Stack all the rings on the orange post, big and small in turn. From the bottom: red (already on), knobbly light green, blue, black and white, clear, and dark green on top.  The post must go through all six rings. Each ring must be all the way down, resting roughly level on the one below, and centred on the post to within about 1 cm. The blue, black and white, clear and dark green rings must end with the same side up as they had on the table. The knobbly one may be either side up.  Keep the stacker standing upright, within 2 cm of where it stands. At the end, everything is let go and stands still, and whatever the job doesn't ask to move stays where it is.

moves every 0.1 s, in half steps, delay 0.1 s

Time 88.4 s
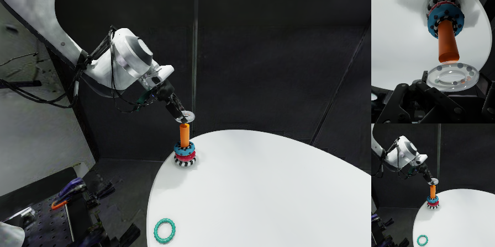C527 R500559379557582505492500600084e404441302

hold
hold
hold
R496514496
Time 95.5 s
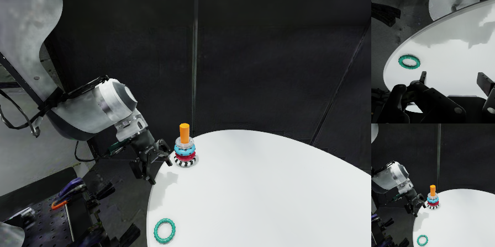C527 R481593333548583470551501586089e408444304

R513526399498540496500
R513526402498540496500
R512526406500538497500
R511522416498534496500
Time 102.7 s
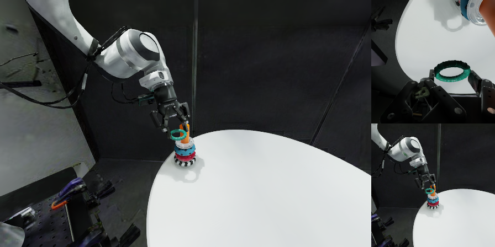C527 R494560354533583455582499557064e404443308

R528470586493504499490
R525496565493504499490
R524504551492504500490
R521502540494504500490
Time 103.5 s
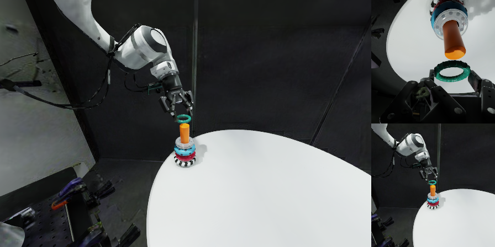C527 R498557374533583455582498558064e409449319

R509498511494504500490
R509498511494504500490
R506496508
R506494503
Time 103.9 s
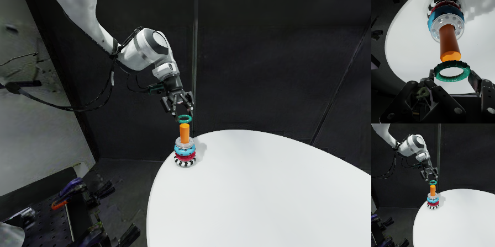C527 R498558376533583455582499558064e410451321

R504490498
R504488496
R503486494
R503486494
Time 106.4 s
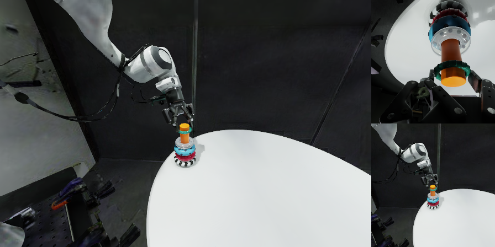C527 R498572376530582451583503556064e414457327

R503544500505498494490
R503534500505498494490
R504528498504498493490
R504524498504498493490
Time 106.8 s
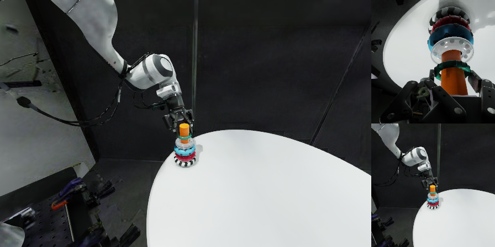C527 R498579376530582451583503555064e416460329

R504524498504498493490
R504526498504498493490
R504524498504498493490
R504518498504498493490
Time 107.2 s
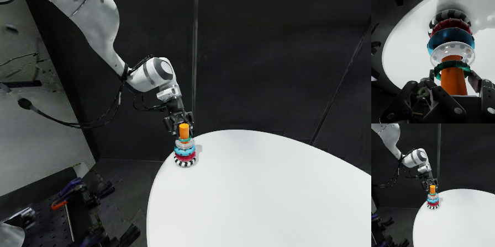C527 R498581376530582451583503555064e416461330

R504512498503498494490
R506506500504496493490
R506504500504496493490
R506504500504496493490
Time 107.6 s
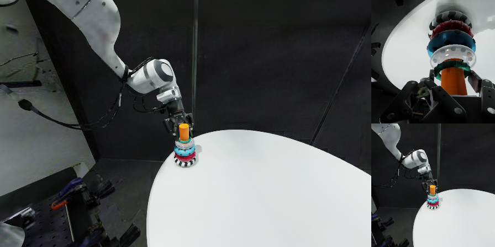C527 R498583376530582451583503555064e417461330

R504504498504498496490
R503504497
R501500496
R501498496
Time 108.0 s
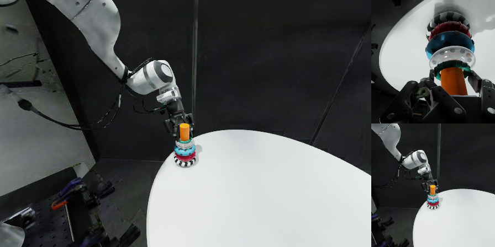C527 R499584376532582452583501556064e417461330

R500496497
R497496497
R497496497
R497494497
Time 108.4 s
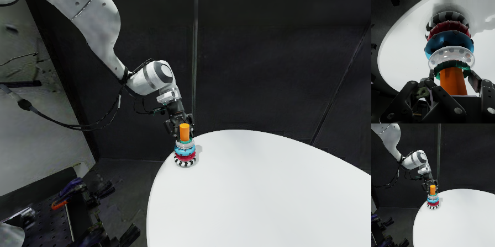C527 R499584376532582453583500556064e417461330

R497494497
R499496499
hold
hold
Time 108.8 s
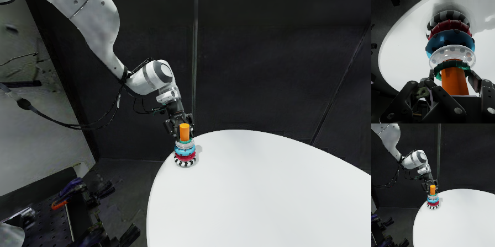C527 R499583376532582453583500556064e416461330

hold
hold
R499500501500500500525
R499500501500500500525
R486488522500500500524
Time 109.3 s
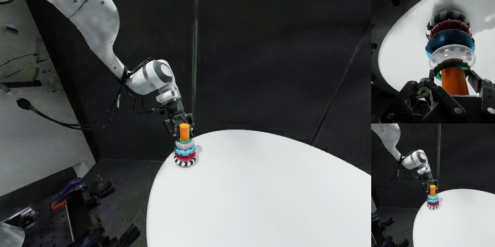C527 R499583376532582453583500556069e416461330

R471476541500500500515
R460464560500500500507
R454458566
R454458561
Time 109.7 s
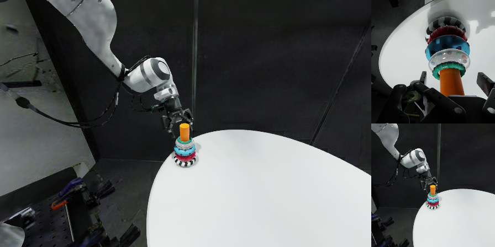C527 R496581381534582454582498558088e415460330

R463464550496504502500
R474476535496506502500
R478482528496506502500
R480486525497506503500
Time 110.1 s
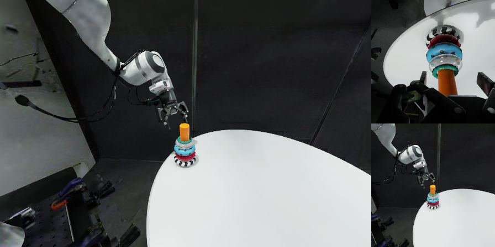C527 R491575388535582455581498558088e412459331

R482486524497506503500
R483488522497506503500
R481488521496506504500
R481490521495506503500
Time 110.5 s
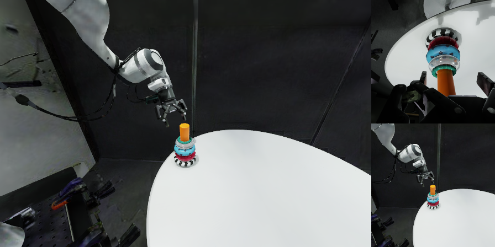C527 R489574390535582455581497558088e411459332

R481490521495506503500
R483494519497504503500
R487498515497504503500
R491500510497506503500
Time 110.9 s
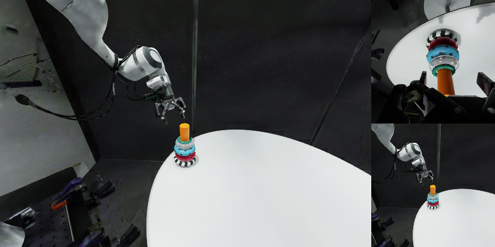C527 R488572392535582455581498558088e411459332

R492500509497506503500
R492500509497506503500
R492502509496506504500
R493502507497504503500
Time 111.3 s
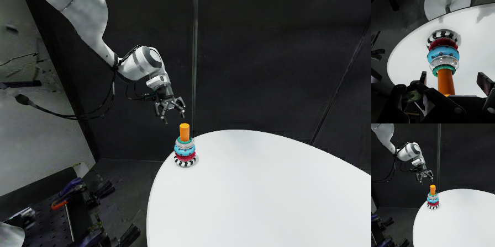C527 R487571392534582454582498557088e411460332

R498506509
R500508506
R503508503
R501504501
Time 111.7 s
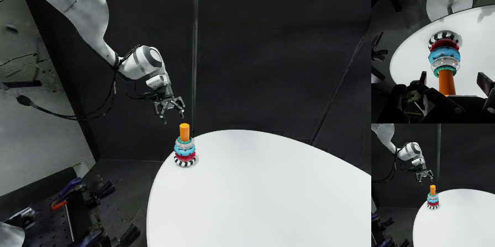C527 R487572393533582453583499556088e411460333

hold
hold
hold
hold
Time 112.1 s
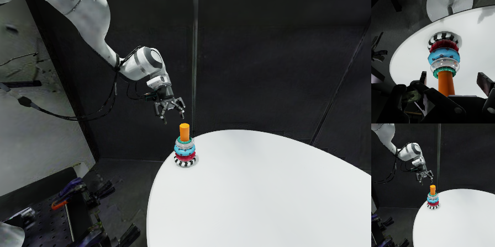C527 R487572394533582453583499556088e411461334

hold
hold
hold
hold
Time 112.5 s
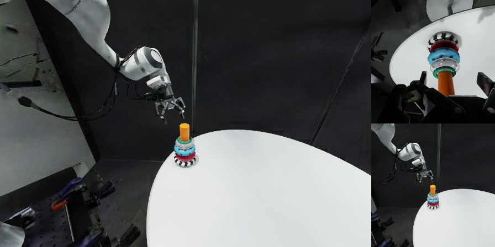C527 R487572394533582453583499556088e411461334

hold
hold
hold
hold
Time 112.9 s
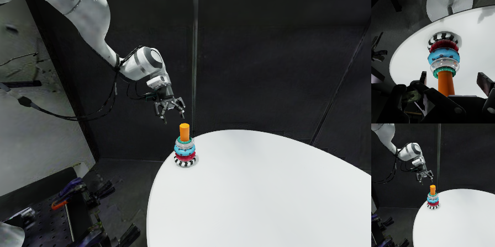C527 R487572394533582453583499556088e411461334

hold
hold
hold
hold
